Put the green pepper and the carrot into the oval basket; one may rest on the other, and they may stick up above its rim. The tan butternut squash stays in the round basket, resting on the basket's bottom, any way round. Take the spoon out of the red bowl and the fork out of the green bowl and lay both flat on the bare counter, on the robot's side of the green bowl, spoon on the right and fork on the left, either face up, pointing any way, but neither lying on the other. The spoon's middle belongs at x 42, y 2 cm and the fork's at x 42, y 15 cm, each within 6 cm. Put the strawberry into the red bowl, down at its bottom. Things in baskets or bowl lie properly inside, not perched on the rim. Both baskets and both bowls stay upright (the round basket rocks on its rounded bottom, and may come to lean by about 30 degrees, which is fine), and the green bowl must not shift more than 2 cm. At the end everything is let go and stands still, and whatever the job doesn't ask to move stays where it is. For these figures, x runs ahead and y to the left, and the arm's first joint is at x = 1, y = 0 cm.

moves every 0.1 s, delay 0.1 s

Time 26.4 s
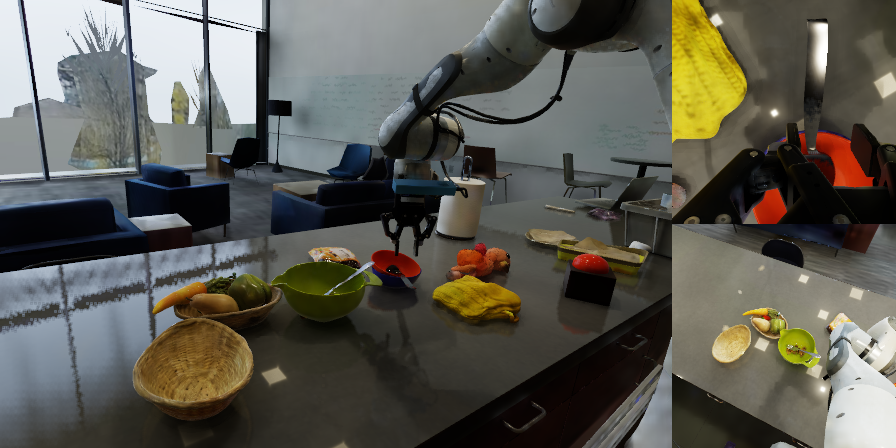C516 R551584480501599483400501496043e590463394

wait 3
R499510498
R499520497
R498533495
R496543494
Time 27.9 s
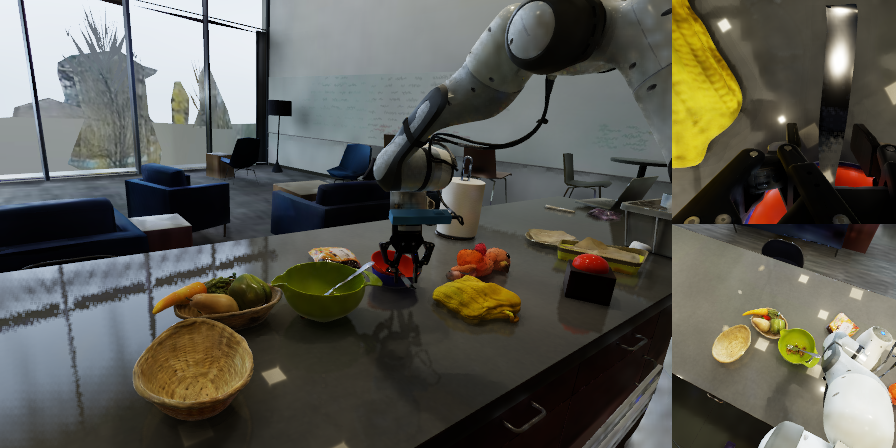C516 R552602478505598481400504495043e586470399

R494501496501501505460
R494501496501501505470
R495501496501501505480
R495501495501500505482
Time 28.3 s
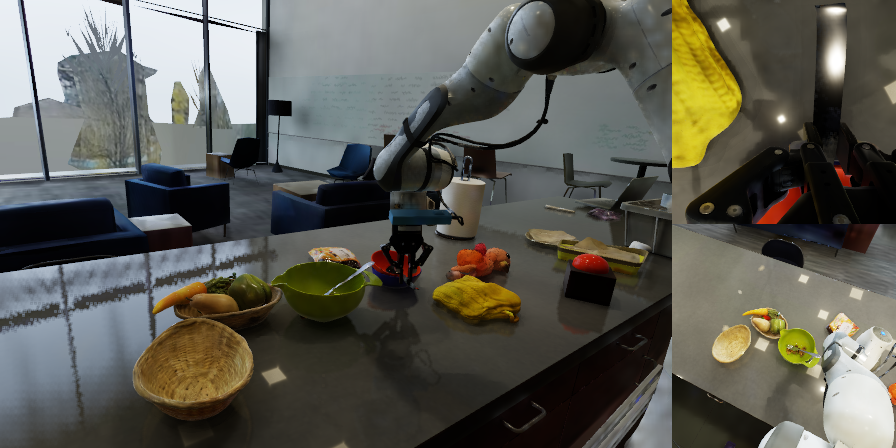C516 R552602478505598481400504495017e586470399

R495501495501500504482
R495501495501500504482
R495501495501500504490
R495501494501500504490
R496491493501500504490
R497480492501500504490
R497464489501500504490
R498449485501500504490
R500445479500500504490
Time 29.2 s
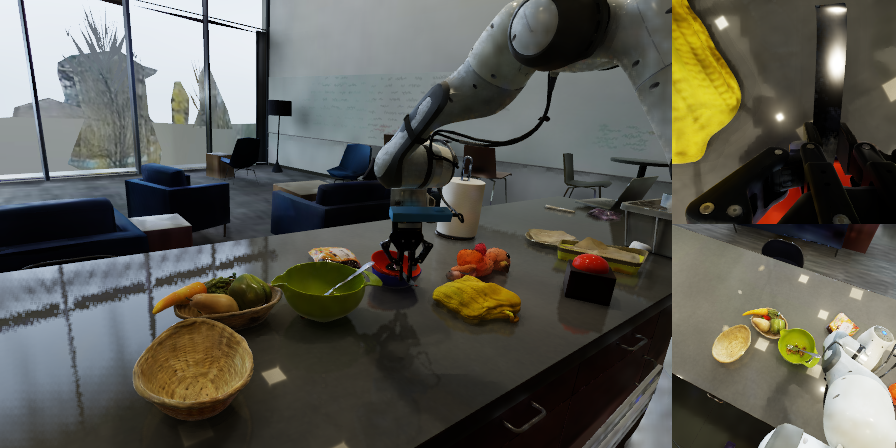C516 R551598479504598482400503496017e587468398

R502446473
R504462475
R504477479
R504490484
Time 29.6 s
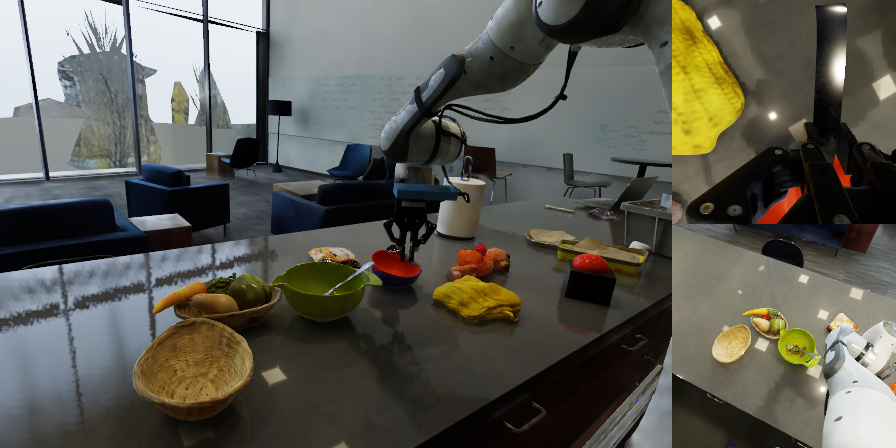C516 R551585476500598482400500496017e591461392

R503496488
R503497490
R502496492
R501495493
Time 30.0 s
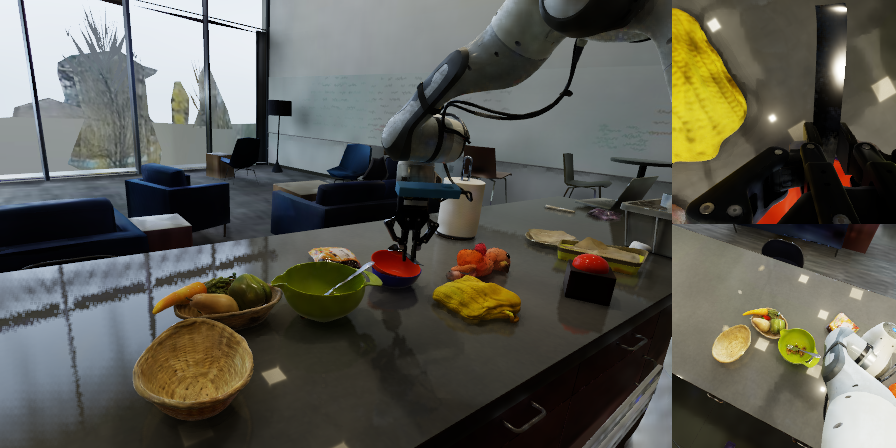C516 R551585474500598482400500496017e592460391

R501495494
R501495494
R501495494
R502495495
R502494495
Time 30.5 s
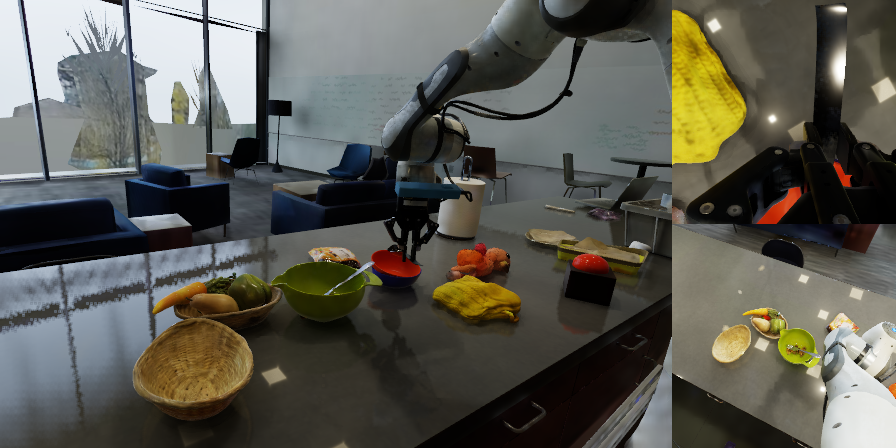C516 R551585473501598482400500495017e592459390

R502495496
R501496497
R501498498
hold
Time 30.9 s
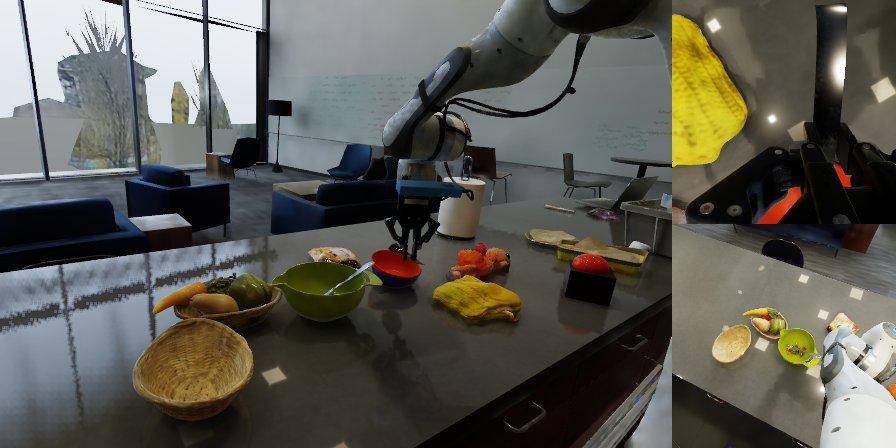C516 R551584472500598482400500495017e592459389

hold
R502493490502497500490
R504487480503494500490
R507478459505487501490
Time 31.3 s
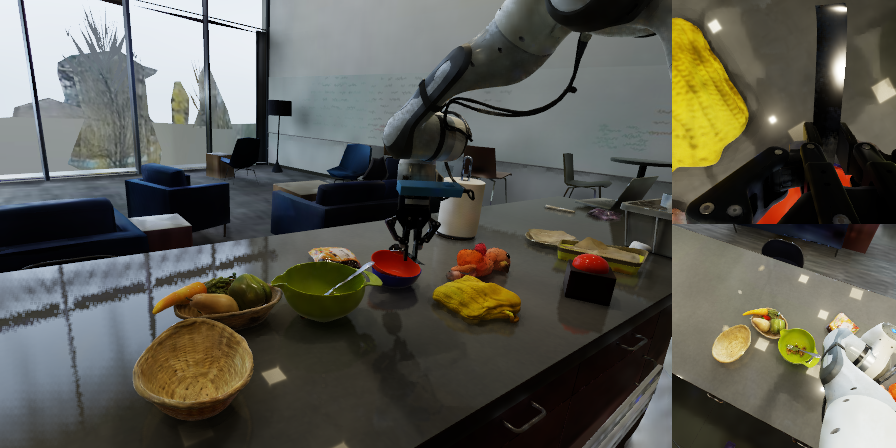C516 R552583471501598482400500495017e593457388

R510471443507480502490
R513473425508473504490
R515478414510468505490
R516495410510466506490
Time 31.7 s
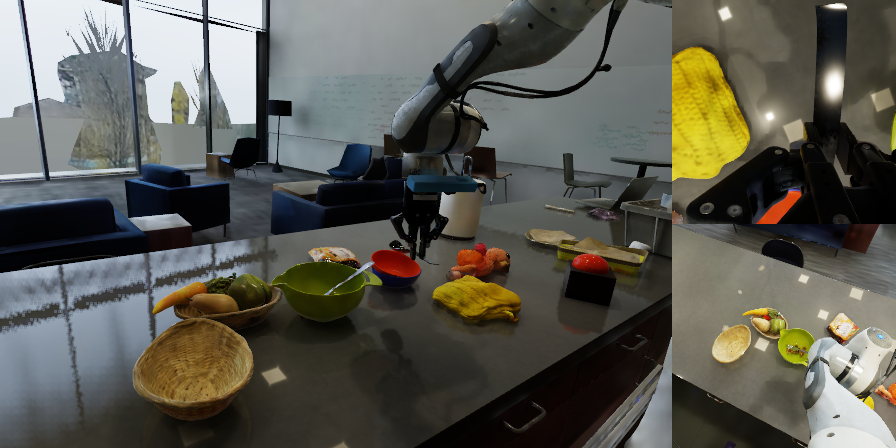C516 R553577456504599486403501478017e599450376

R517511410511466506490
R515527424510470506490
R513537439509473505490
R508544461506482504490
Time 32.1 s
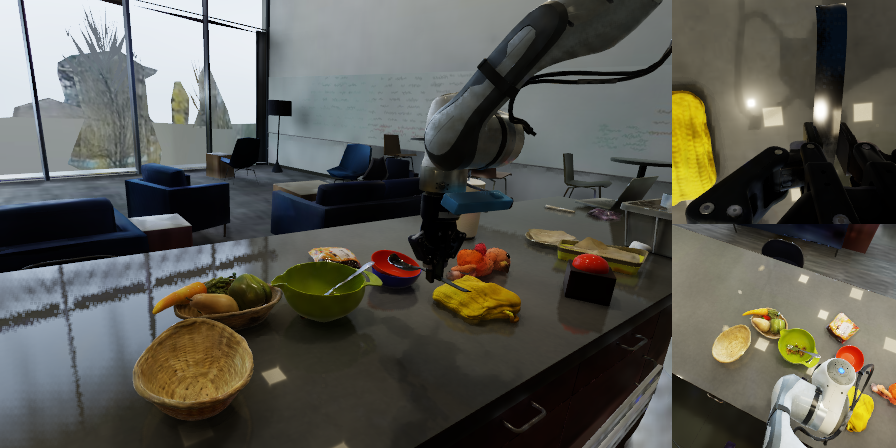C516 R557581431502600495413500450017e610443360

R504548479504488502490
R500552494503493501490
R496557503502495501490
R494554508501497501490
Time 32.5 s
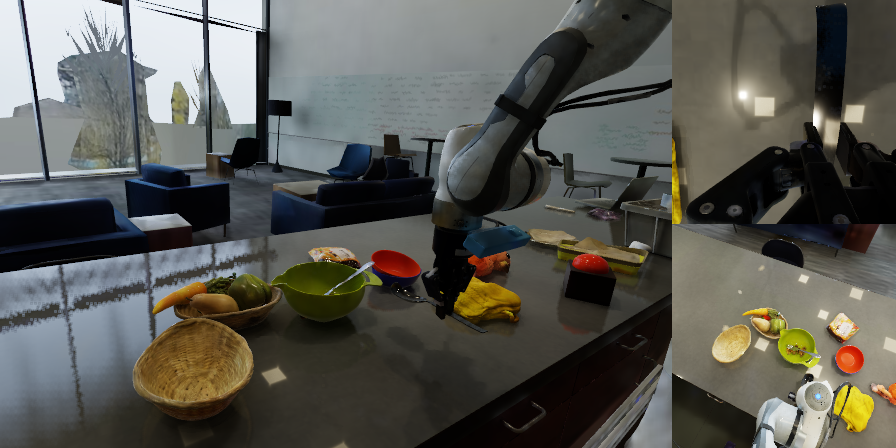C516 R560594420501600499419500441017e608444361

R493550509
R492542510
R491534511
R491523512
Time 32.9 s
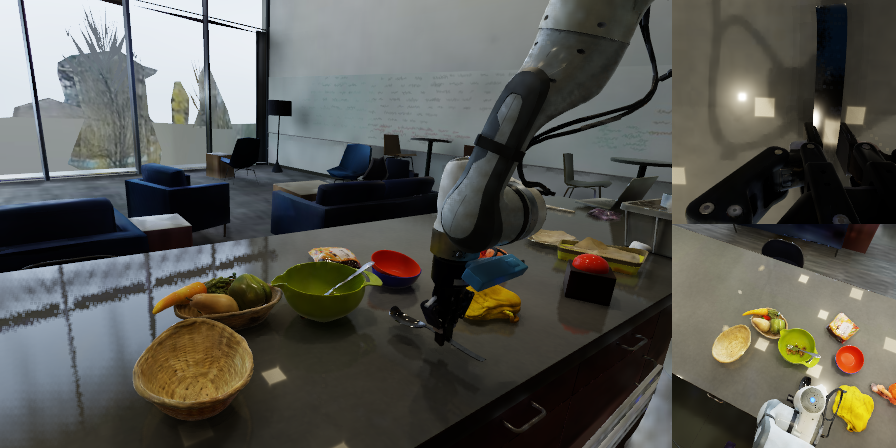C516 R561607419501600500420501441017e598447370

R492514512
R493508512500498502524
R494505512501498502524
R494504512500498502524
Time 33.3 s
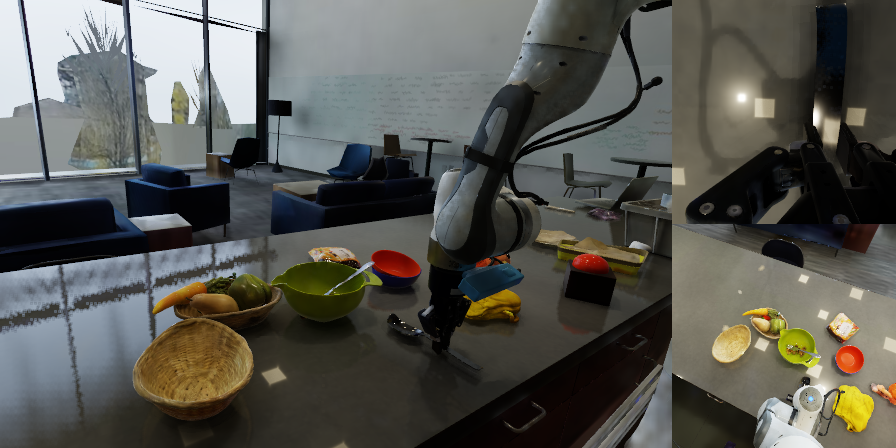C516 R560610419502600499420501440018e595450373

R495504511500499501515
R495505511500499501506
R495505510
R495505510
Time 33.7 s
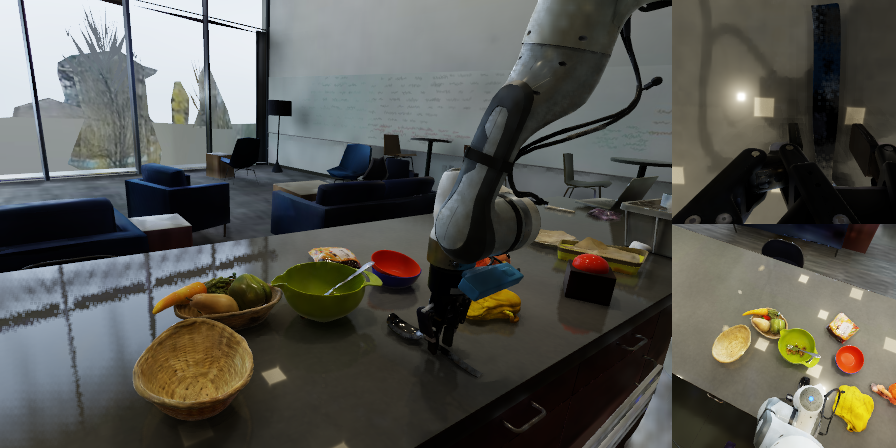C516 R560610420501600500420501440041e595450373

R495505510
R495505510
R495505510
R496505509
R498505507
R499503504
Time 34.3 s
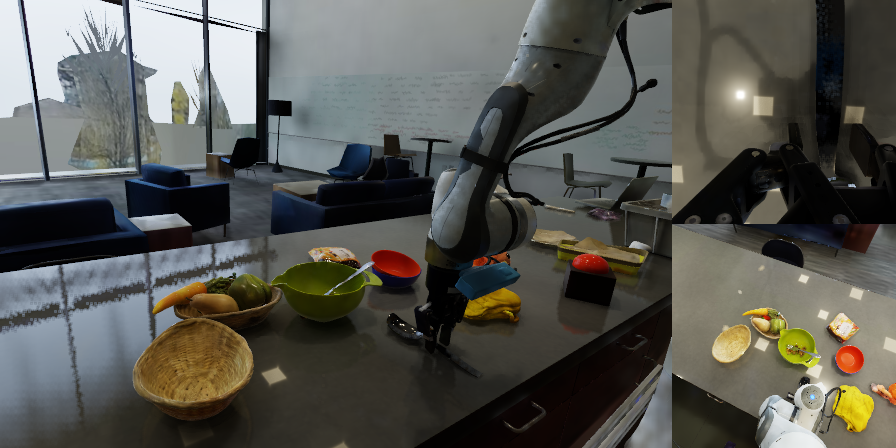C516 R559611422501600500420500440041e594450374

R499502501
hold
R499499499
R499498499
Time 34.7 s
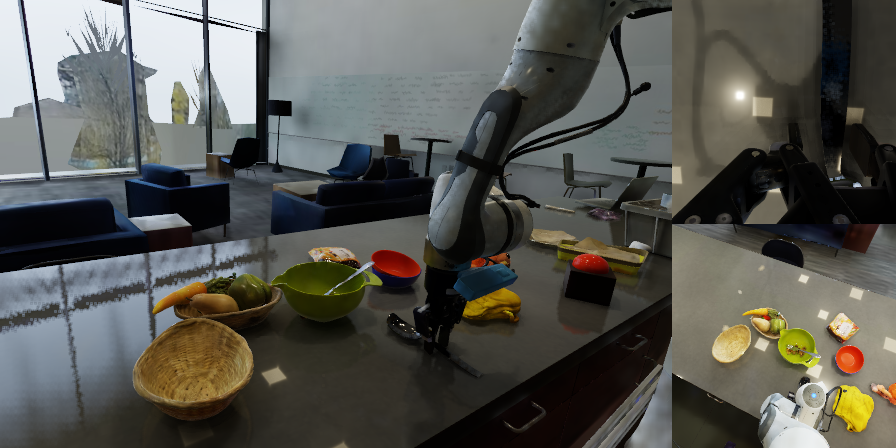C516 R559612422501600499421500439041e593451375

R500498499
R500498499
R500498499
R500498499
R500498499
R500498499
R500498499
R500498499
R500487499
R501477499
R494457503500491497500
R489441504498482493500
R482432509497472488500
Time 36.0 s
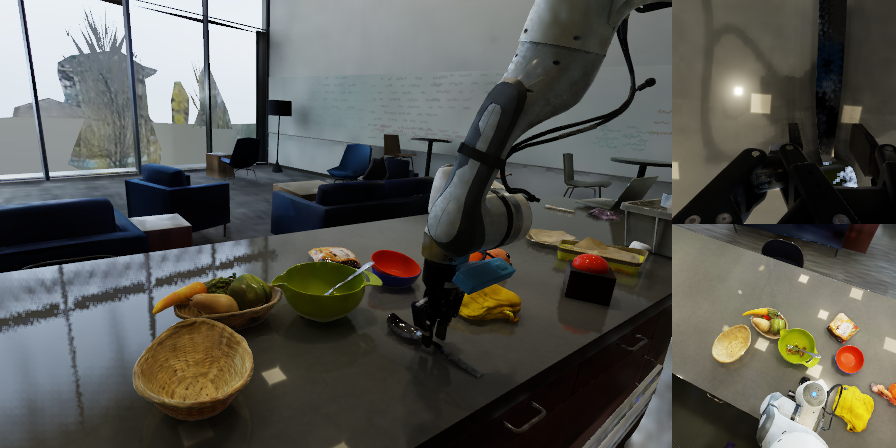C516 R557607423501600500423500436041e595449373

R476429513497466485500
R468440520497462483500
R461453526497460482500
R449471534497460481500
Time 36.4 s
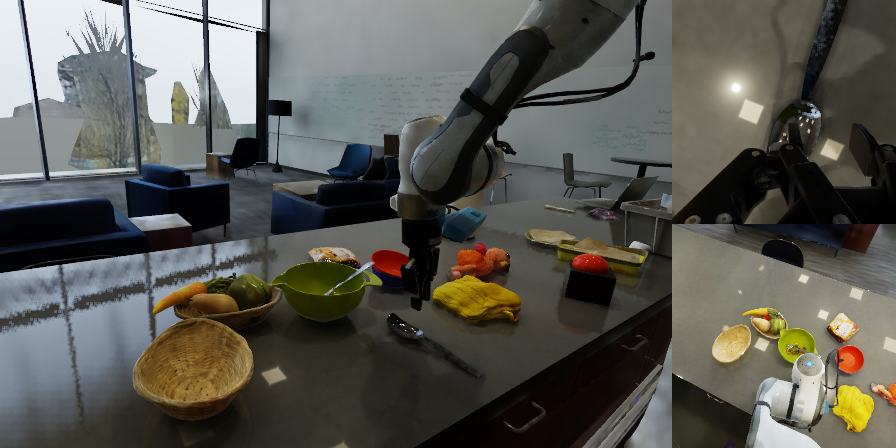C516 R548588427512599499449505414041e601446365

R440485541497461480500
R434499547497461479500
R430509551497461479500
R433513550498464479500
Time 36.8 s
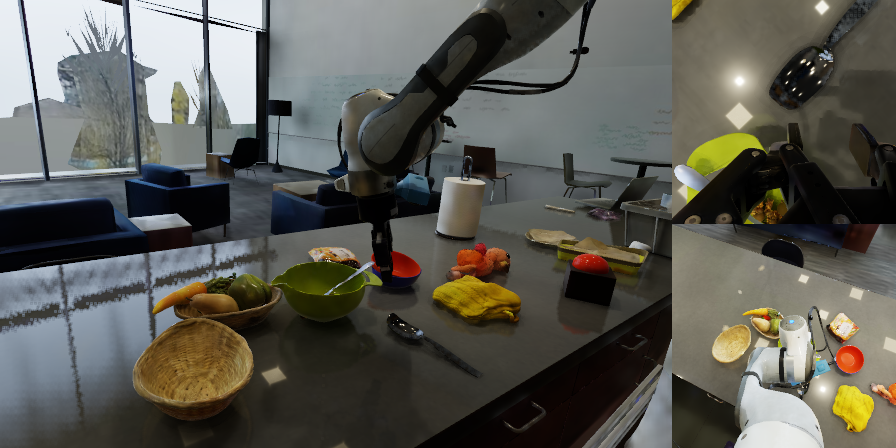C516 R530579435525597504489507401041e591450370

R437513549498466480500
R446511544499471482496
R453507541500474484500
R464504534501480487500
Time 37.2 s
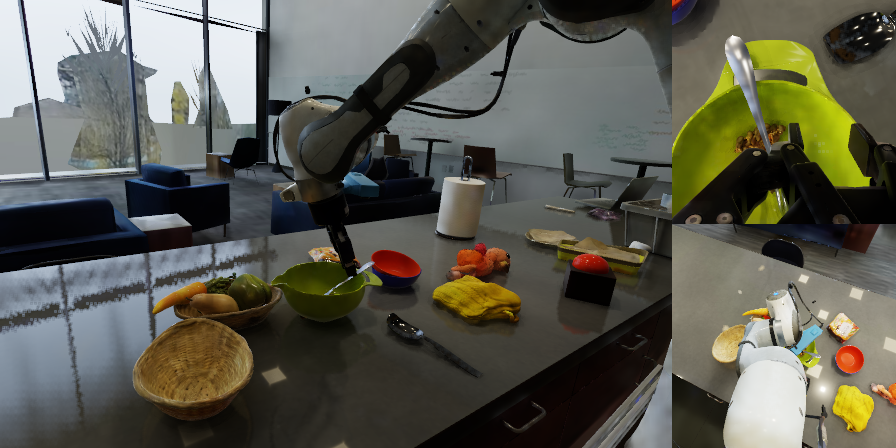C516 R512582446536593511524502403038e575462379

R472501529502485489500
R483500521503491491500
R492498516504495493500
R498498512504497494500
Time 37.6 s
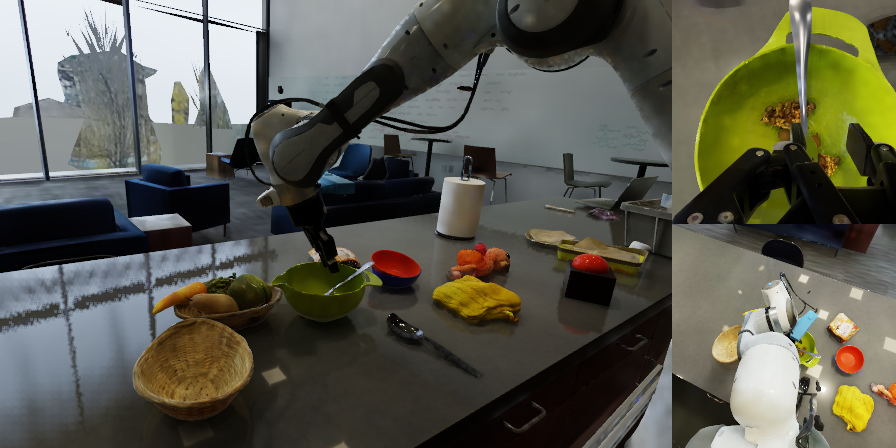C516 R504584451539591515538498408037e568470383

R501497509504498494500
R502497508504499495500
R502497507504499495500
R502498507504500495500
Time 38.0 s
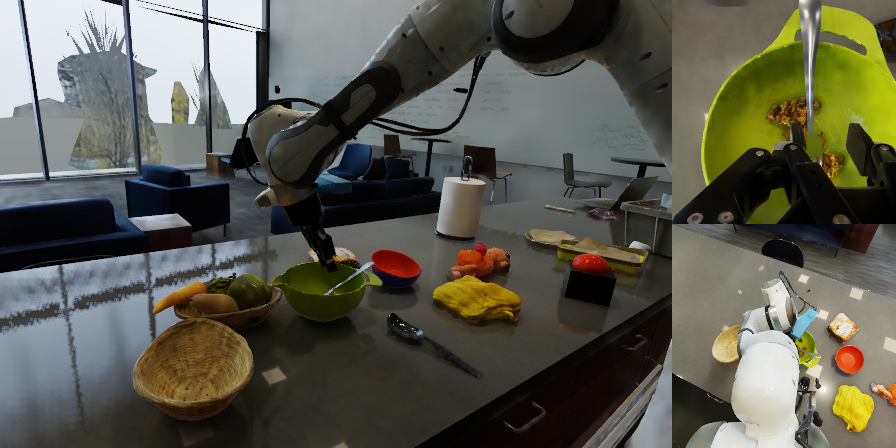C516 R503584452540591515539498408037e567471383

R503498507504500495500
R503498507504500495500
R503498507504500495500
R502498507504500495500
R502498507504500495500
R502498506504500495500
R503499506504500495500
R503499506504499495500
R503499506504499495500
R507507508504498495500
R511515511504498495500
R516526514504497496500
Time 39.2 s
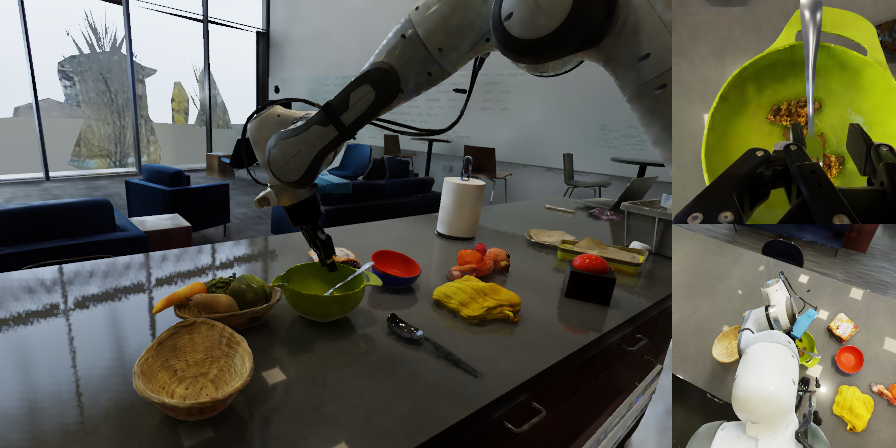C516 R503584452540590515540498408037e567472383

R521535516505496496500
R520534517505496497500
R518529515505497497500
R514522513504498498500
